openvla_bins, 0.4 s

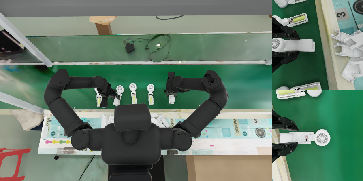R 293 41 1327, 22 31 92, 97 4 -24, 36. L -160 60 1338, 27 32 91, -95 -7 31, 37. Camera 1323, -1 -33 -94

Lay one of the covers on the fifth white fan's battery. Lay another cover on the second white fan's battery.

128 128 128 128 128 128 61 128 130 134 128 128 128 62
